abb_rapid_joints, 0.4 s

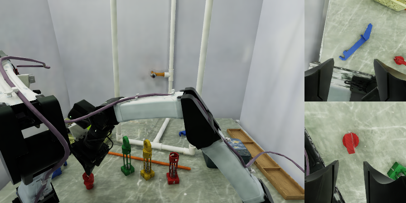R joints 76 130 119 -48 4 6, 141 214 103, 20 48 -85, 93 -36 1, 38. L joints 52 54 73 -74 25 32, 156 421 258, 66 15 -74, 23 -97 0, 64. Camera -321 -11 520, 94 3 -35, 3 -100 0
T_ROB_R: MoveAbsJ [75.5,130.4,118.9,-47.7,3.9,5.9], vmax, fine, tool0;
T_ROB_R: g_MoveTo 37.7;
T_ROB_L: MoveAbsJ [51.7,54.2,72.9,-74.5,25.5,31.6], vmax, fine, tool0;
T_ROB_L: g_MoveTo 63.7;

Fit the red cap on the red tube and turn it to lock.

T_ROB_R: MoveAbsJ [74.9,134.5,126.1,-51.6,1.8,3.4], vmax, fine, tool0;
T_ROB_R: g_MoveTo 38.1;
T_ROB_L: MoveAbsJ [51.8,54.2,72.9,-74.5,25.5,31.7], vmax, fine, tool0;
T_ROB_L: g_MoveTo 63.6;
